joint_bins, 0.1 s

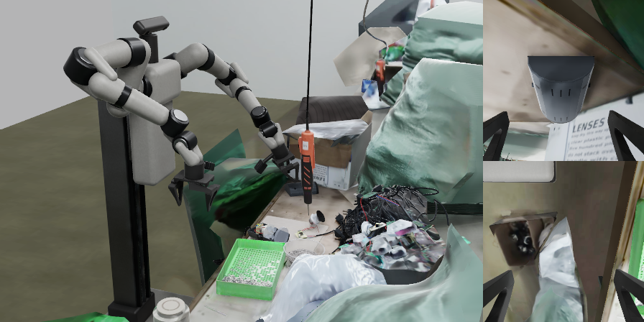R joints -71 89 -91 -128 -1 27 -55, 275 -290 150, -4 2 -100, 100 3 -4, 89. L joints -28 66 -53 -124 -68 0 -69, 422 229 71, 35 24 -90, -57 82 -1, 89. Camera 933 -1644 832, -33 88 -34, 94 35 0

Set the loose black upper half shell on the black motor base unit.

128 128 128 128 128 128 128 251 129 126 128 131 127 128 129 252
